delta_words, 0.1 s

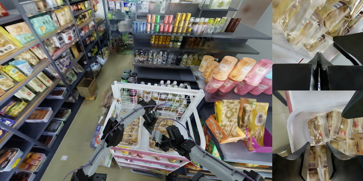R 163 785 249, -61 73 30, 31 -13 94, 31. L 124 768 319, 47 81 -35, 61 -59 -54, 0. Camera 869, 1 72 70, 100 -1 0

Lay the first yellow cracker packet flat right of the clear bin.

R left 8 up 11 away 7 tipaway 2 ccw 1 tipleft 2 open 1 L right 2 near 11 tipnear 3 open 1
